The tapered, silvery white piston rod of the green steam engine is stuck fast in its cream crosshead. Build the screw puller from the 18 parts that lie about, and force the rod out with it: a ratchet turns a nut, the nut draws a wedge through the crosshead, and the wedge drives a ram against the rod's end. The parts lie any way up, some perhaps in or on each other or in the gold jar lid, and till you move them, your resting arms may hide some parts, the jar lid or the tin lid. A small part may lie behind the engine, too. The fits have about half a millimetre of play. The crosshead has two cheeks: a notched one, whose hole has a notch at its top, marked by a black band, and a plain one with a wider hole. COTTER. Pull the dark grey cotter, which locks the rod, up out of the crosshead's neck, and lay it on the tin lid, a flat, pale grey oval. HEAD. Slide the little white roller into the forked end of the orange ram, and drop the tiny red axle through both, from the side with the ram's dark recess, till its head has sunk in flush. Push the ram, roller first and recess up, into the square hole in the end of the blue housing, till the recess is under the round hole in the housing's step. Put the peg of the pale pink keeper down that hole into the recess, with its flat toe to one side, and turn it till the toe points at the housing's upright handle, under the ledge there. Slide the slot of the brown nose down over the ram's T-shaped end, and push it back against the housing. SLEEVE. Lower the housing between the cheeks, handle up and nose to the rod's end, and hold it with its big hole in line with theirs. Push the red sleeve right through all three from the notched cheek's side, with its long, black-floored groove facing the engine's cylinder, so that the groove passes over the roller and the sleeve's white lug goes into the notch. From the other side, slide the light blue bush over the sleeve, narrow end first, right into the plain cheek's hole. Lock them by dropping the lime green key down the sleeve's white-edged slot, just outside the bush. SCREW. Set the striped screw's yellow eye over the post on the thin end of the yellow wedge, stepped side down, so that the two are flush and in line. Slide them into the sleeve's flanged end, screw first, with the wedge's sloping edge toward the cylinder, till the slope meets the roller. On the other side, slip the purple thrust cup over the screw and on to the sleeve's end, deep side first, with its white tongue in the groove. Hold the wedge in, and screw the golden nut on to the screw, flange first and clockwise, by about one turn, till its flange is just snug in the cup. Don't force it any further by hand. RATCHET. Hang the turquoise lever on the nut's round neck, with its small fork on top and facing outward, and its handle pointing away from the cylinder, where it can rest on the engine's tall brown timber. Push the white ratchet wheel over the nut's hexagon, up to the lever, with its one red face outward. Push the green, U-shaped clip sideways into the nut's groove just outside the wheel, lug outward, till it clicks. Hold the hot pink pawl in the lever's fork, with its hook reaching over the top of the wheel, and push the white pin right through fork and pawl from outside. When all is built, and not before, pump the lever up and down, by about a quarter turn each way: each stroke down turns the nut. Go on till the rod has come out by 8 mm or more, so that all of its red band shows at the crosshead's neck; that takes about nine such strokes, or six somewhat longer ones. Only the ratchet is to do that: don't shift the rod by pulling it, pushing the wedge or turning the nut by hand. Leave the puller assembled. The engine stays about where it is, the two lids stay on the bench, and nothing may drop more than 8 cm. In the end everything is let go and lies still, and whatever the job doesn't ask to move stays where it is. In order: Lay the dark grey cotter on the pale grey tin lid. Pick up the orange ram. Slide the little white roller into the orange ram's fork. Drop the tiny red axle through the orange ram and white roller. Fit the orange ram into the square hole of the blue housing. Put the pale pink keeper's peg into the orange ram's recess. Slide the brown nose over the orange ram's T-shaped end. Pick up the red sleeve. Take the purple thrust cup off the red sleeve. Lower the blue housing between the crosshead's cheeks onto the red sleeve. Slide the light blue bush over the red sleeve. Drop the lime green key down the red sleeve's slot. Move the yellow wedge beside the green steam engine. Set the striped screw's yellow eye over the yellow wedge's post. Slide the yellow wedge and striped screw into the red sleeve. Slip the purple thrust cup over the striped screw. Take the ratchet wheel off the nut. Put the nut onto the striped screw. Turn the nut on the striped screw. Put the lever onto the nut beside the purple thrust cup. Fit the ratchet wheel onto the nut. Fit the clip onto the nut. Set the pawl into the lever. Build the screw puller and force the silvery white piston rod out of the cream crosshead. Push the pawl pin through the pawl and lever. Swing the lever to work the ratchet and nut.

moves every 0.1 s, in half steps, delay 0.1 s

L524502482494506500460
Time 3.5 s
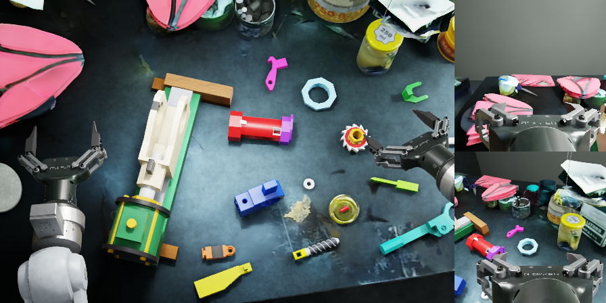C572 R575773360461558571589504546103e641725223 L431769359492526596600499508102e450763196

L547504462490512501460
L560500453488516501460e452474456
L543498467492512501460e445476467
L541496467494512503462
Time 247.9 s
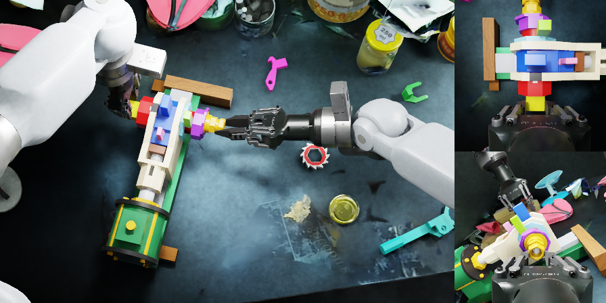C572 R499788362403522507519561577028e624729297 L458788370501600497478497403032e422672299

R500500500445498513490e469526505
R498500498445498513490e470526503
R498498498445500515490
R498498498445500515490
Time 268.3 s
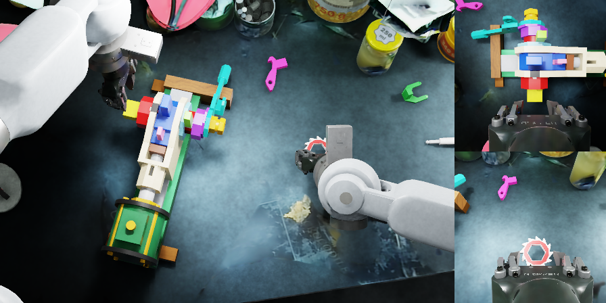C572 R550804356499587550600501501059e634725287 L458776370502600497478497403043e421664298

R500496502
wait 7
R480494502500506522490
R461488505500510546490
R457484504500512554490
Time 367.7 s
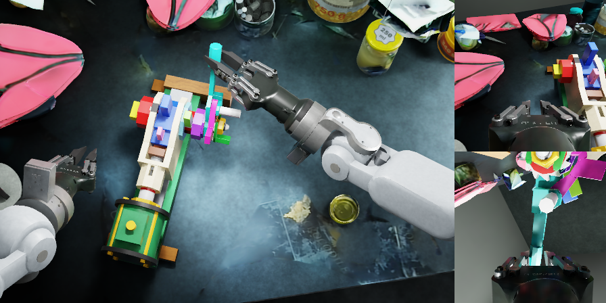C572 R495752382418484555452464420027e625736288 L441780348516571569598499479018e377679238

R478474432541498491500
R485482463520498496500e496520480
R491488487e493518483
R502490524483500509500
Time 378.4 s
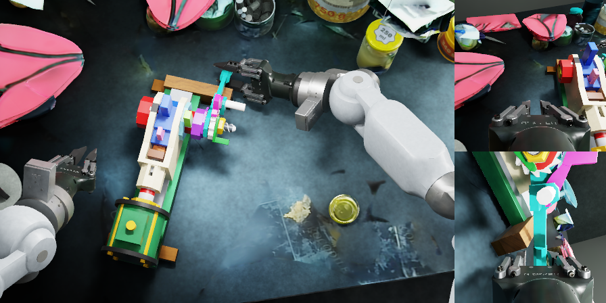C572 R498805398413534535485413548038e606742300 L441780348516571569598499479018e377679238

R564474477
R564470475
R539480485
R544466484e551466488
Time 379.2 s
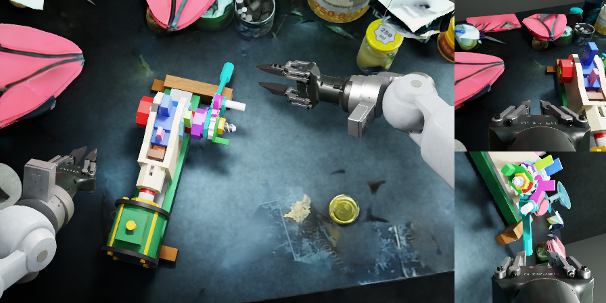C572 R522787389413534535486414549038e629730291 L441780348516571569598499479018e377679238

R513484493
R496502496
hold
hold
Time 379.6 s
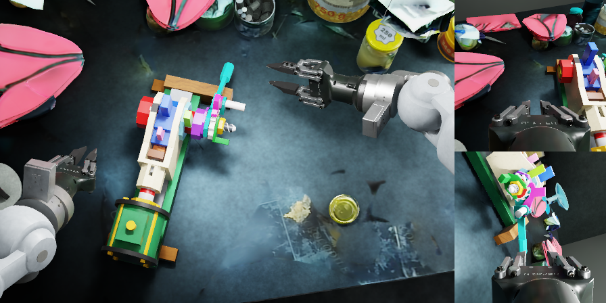C572 R524785388413534535486413548038e633727289 L441780348516571569598499479018e377678237

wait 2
L496474476
L490450451
L493438439
L499436440
L503460464
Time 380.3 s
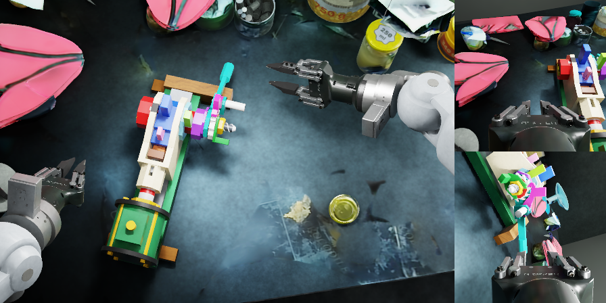C572 R524785388413534535486413548038e633727289 L438772339515572568598500479018e376678224

L507482491
L506498499
L502498500
hold
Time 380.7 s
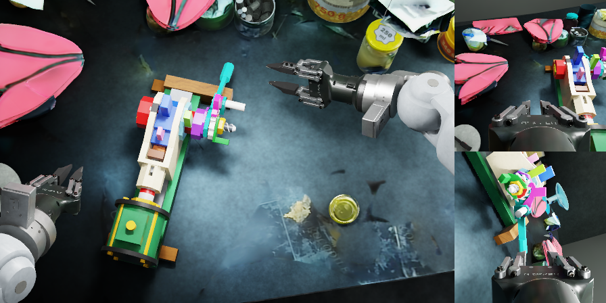C572 R524785388413534535486413548038e633727289 L438768336515571569598499479018e376679217

hold
hold
hold
hold
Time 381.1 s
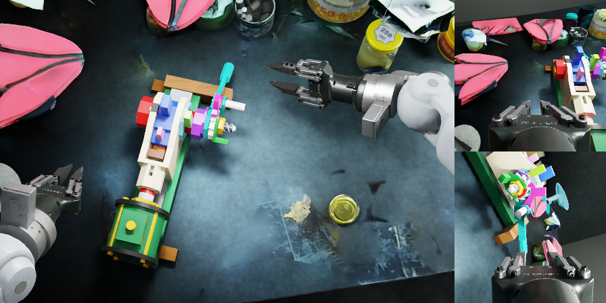C572 R524785388413534535486413548038e633727289 L438768336516571569598499479018e376679217

hold
hold
hold
hold
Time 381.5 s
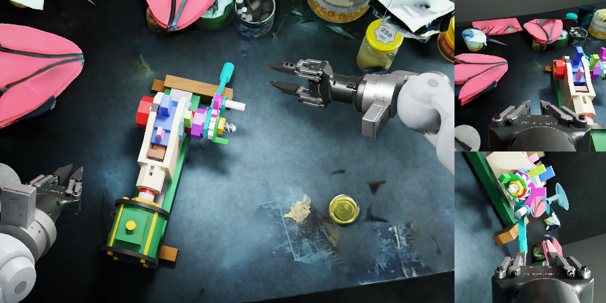C572 R524785388413534535486413548038e633727289 L438768336516571569598499479018e376679217

hold
hold
hold
hold
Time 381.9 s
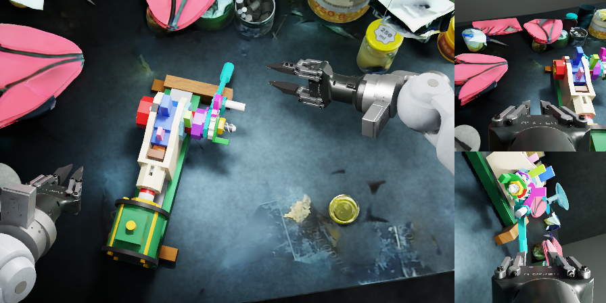C572 R524785388413534535486413548038e633727289 L438768336516571569598499479018e376679217

done
